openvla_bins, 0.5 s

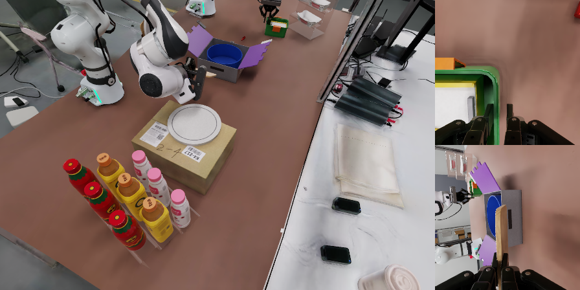R -96 -303 974, 29 -37 88, -23 87 44, 7. L 335 -852 1604, -7 60 80, -98 -20 6, 17. Camera 841, 6 -59 -80

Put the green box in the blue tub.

128 128 128 128 128 128 1 128 128 128 128 128 128 52
